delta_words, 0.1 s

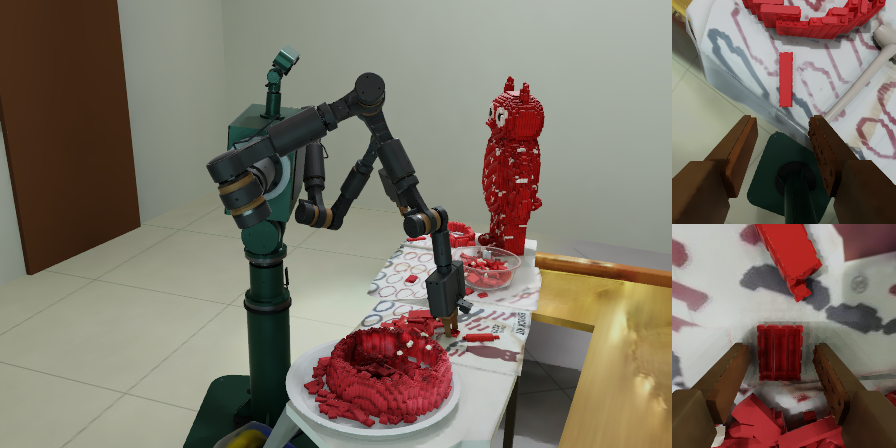R 277 798 1455, 15 98 -9, -48 -1 -88, 36. L 220 720 2064, 31 94 11, 31 1 -95, 28. Base. Camera 816, 0 34 94, 100 0 0

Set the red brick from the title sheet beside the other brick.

R right 1 down 1 tipaway 0 close 22 L right 0
